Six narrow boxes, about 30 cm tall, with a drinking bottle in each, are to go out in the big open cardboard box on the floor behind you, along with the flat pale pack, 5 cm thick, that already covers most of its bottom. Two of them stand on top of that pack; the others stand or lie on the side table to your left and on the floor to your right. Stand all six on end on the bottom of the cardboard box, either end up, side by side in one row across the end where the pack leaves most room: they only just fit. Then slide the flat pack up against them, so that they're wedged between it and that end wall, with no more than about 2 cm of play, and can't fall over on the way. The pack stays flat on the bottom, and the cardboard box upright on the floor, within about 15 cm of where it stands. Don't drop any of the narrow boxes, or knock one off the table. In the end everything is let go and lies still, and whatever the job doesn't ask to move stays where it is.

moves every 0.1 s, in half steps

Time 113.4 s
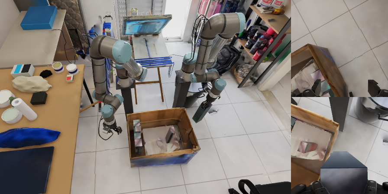C552 R626803456495600506586501551064 L434810397500600500407500536088

R499496508
R500498504
R500500504
hold
hold
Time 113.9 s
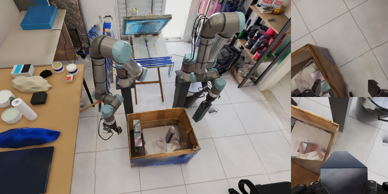C552 R626803457495600507586501551064 L434810397500600500407500536088

hold
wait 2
R490502487498502499490
R459504457497506501490
R412510419497512501490
R352516381499518502490
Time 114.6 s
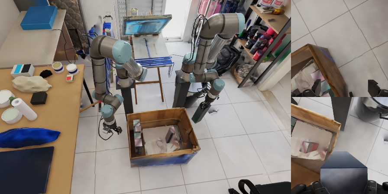C552 R622803452496600506587501549064 L434810397500600500407500536088

R288522357499522502490
R316520384499518502490
R277524391499520502490
R250526409499522502490
R296522434499518502490
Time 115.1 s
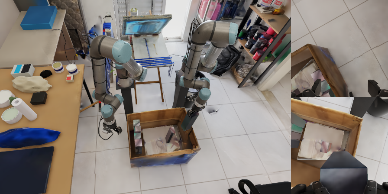C552 R591806434495600506592502540064 L434810397500600500407500536088

R278524450499518502490
R292522471501516503490
R321520483501514503490
R371514493501510503490
R419510497502506501490
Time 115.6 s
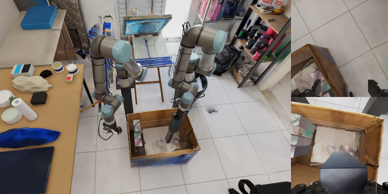C552 R563809429495600506594503533064 L434810397500600500407500536088

R457506500
R478502500
R489502500
R496500500
R497500501
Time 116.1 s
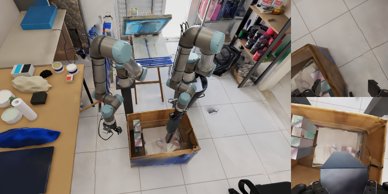C552 R559810429495600507595503532064 L434810397500600500407500536088

hold
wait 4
R496504494
R482512480
R459526457498502499490
R431544431500504500490
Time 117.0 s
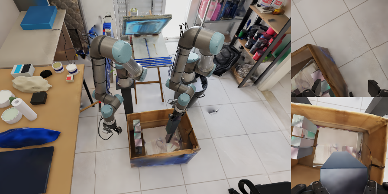C552 R557811427495600507595503532064 L434810397500600500407500536088

R402566406500506500490
R376590385500508500490
R352616370500510500490
R334640363500512500490
R366616395500510500490
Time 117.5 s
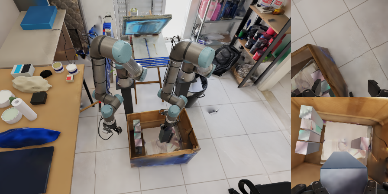C552 R539825410495600507596503528064 L434810397500600500407500536088

R357634396500510500490
R350654402500510500490
R333684401500510500490
R367652424500508500490
R361672432500510500490
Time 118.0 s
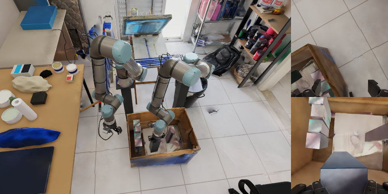C552 R516847395495600507597503523064 L434810397500600500407500536088

R364686442500510500490
R358708451500512500490
R389668465500508500490
R395674477502510501490
R403674488502508501490
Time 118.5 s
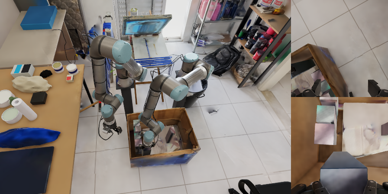C552 R498874388496600507598503518064 L434810397500600500407500536088

R406680496502510501490
R414676504500508500490
R427660509500508500490
R443634511500506500490
R461600512
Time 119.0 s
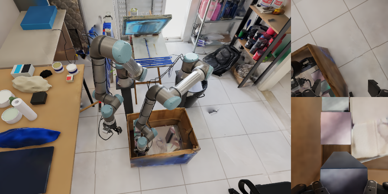C552 R486898388496600508599503514064 L434810397500600500407500536088

R477564510
R486538507
R494520504
R497510503
R499506502
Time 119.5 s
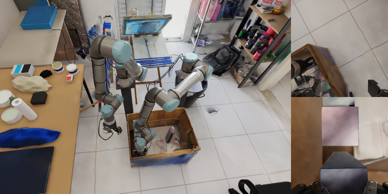C552 R483904389496600508599503513064 L434810397500600500407500536088

hold
hold
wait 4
R498502510
R495506522
R493508534
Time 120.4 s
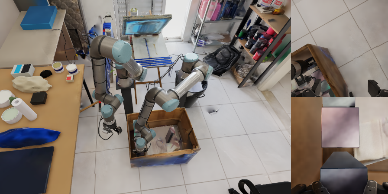C552 R483905390496600508599503513064 L434810397500600500407500536088

R493510538
R494514536
R493518532
R495520524
R498520516
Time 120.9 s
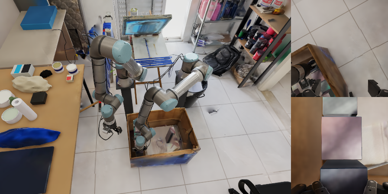C552 R482907395496600508599503513064 L434810397500600500407500536088

R498516510500500500524
R498510504500500500524
R499506502500500500524
R500502500500500500524
R500500500500500500521
